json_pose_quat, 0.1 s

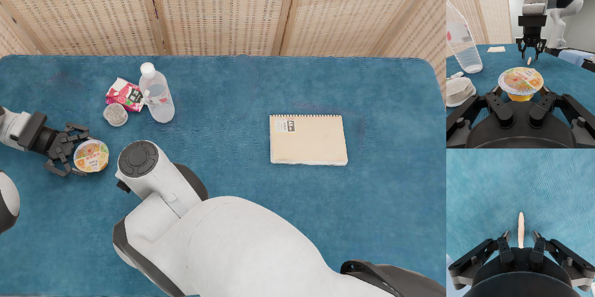R 422 155 26, 1 0 -100, 92 -39 1, 55. L 512 383 30, -16 -93 -32, -99 16 2, 85. Camera 256 -5 858, 37 4 -93, 12 -99 0
{"right": {"position": [0.422, 0.155, 0.026], "rotation": [0.002, 0.833, 0.553, 0.002], "gripper": 0.055}, "left": {"position": [0.512, 0.383, 0.030], "rotation": [0.451, 0.529, -0.615, 0.372], "gripper": 0.085}}

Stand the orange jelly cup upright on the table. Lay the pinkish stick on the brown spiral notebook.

{"left": {"position": [0.510, 0.382, 0.029], "rotation": [0.439, 0.529, -0.624, 0.372]}}
